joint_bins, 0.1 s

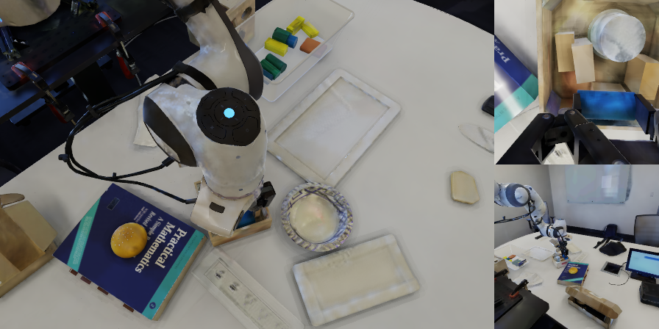R joints -1 59 -1 -88 -1 148 25, 680 -18 65, 0 -1 -100, 46 89 -1, 56. Camera 825 -151 684, -30 33 -89, 74 67 0

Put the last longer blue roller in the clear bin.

128 121 128 124 128 125 128 46
